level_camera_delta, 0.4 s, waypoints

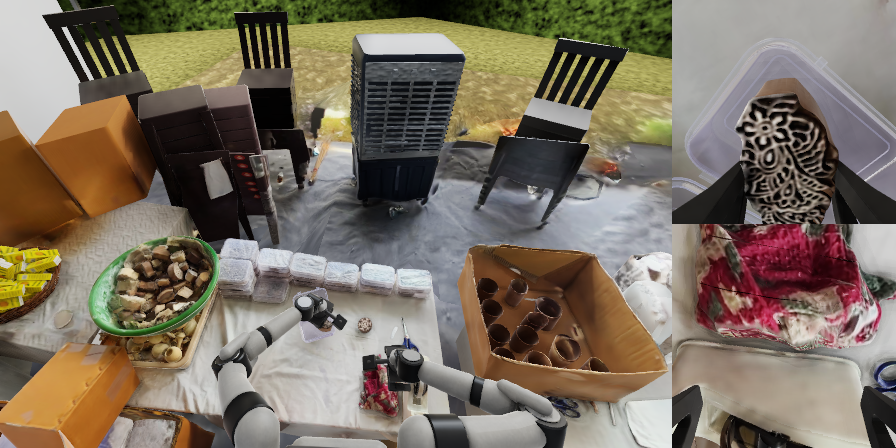R 178 1091 364, -2 100 -2, 1 2 100, 89. L -70 1171 587, 1 100 1, -53 1 -85, 43. Camera 1226, -1 73 69, 100 1 0

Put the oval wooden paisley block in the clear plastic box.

R501500502 L504511499500504500494
